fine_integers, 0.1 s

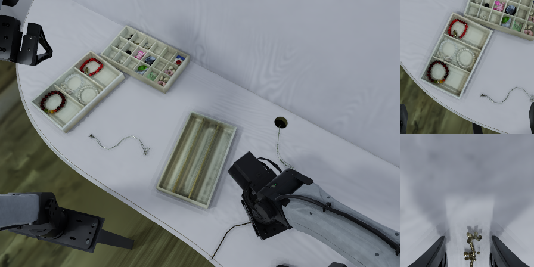R 126 -153 17, 0 -1 -100, -82 -58 0, 37. L 275 362 302, 46 2 -89, 3 -100 -1, 98. Camera -5 -43 736, 39 9 -92, 23 -97 0
12621,-15267,1654,27861,-14396,28,3681,27485,36185,30221,-30382,-368,-7371,9820

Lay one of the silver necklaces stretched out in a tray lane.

12315,-15633,856,27802,-14370,23,3581,27481,36183,30222,-30383,-367,-7370,9820
